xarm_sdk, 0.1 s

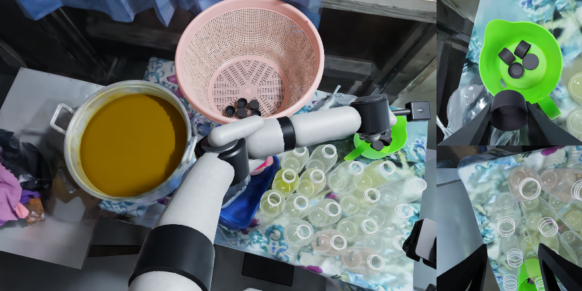R 179 -227 274, -7 4 -100, 24 97 2, 48. L 482 -169 155, 26 -36 -90, -96 -22 -19, 31. Camera 122 84 919, 28 16 -95, 21 -97 -10
right.set_servo_cartesian([179.3, -227.5, 273.7, 178.9, -4.2, 166.0])
right.set_gripper_position(455)
left.set_servo_cartesian([481.9, -168.8, 155.0, -168.2, -23.4, -81.7])
left.set_gripper_position(296)

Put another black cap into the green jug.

right.set_servo_cartesian([179.3, -227.4, 273.7, 178.9, -4.2, 166.0])
right.set_gripper_position(467)
left.set_servo_cartesian([491.3, -191.4, 118.4, -168.0, -23.8, -82.4])
left.set_gripper_position(243)
